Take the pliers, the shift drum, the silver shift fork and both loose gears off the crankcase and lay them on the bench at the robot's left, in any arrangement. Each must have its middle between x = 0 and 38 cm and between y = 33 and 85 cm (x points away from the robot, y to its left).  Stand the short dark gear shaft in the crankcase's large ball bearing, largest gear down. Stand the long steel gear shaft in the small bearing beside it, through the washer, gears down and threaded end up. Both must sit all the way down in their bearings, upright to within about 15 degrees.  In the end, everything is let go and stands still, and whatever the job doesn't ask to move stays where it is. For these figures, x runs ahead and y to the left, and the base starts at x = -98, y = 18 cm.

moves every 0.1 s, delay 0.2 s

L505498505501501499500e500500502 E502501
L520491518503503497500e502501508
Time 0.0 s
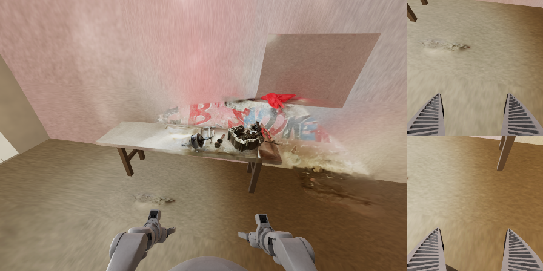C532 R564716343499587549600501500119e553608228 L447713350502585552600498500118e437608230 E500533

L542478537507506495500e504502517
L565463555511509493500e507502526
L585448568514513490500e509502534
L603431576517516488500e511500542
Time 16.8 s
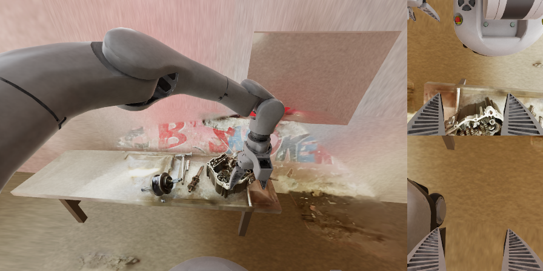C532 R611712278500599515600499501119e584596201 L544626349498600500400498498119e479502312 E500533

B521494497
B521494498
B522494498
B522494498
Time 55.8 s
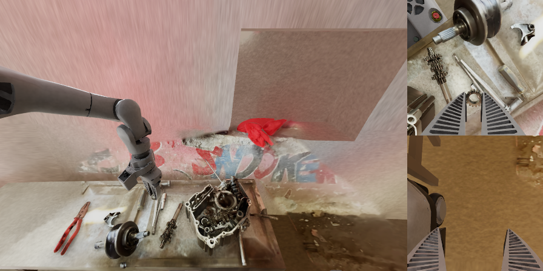C533 R608712276500599515600500501119e581596200 L440647354498600504414496551029e408504305 E500533

L430500512503471499490
L432502512504470499490e475513477
L432506510504469499490e478516480
L440520506502474499490
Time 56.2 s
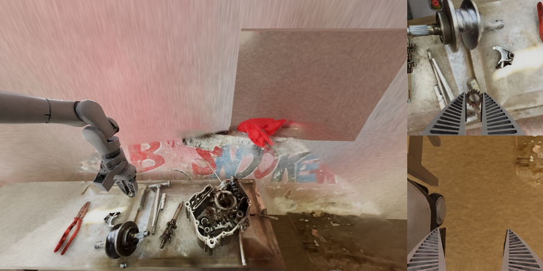C533 R608712276500599515600500501119e581596200 L413648357498600507401497513029e397508296 E500533

L447531505501480500490
L469546502500489500490
L486556500500497500490
L494550498
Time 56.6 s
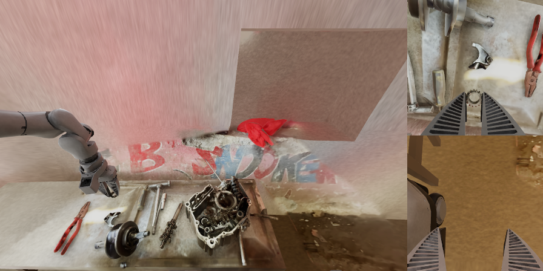C533 R608712276500599515600500501119e581596200 L392657360496600509402498480029e393515294 E500533

L497539498
L499525500
L499516501e502513503
L499507502e500508500
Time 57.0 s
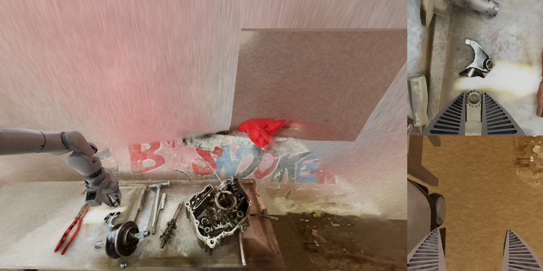C533 R608712276500599515600500501119e581596200 L390674359496600508402498478029e397524300 E500533

L496505496
L496501497499500501524
L497500499500500501524
L498500499500500501517
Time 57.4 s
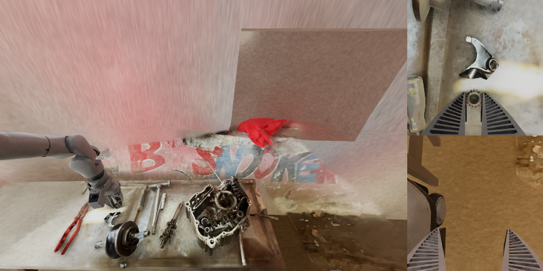C533 R608712276500599515600500501119e581596200 L390677360496600509402498479032e397527300 E500533

hold
L499500502
hold
hold
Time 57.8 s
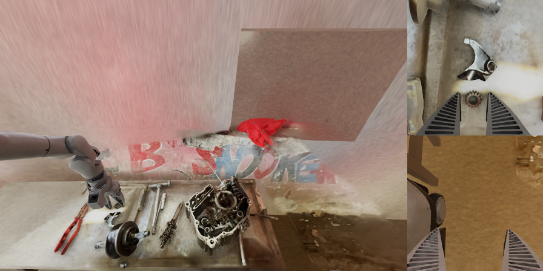C533 R608712276500599515600500501119e581596200 L390677359496600508402498479050e397527300 E500533

hold
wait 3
L500493499
L500487498
L502471496
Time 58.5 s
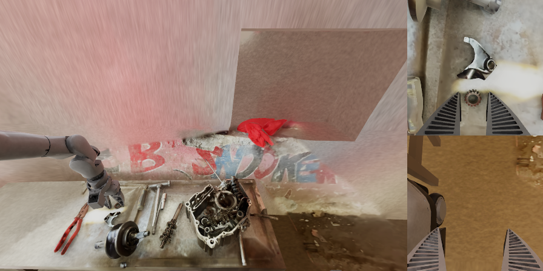C533 R608712276500599515600500501119e581596200 L389677359495599509402497479050e397526300 E500533

L503458494
L508443495
L512434493
L532443494500497498494
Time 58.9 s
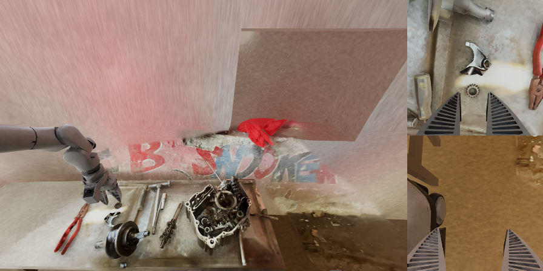C533 R608712276500599515600500501119e581596200 L390664358495599508402496478050e393520294 E500533

L550455494499494498494
L562475495499493499489
L567490497499493499493
L570498495499493499490e510501516
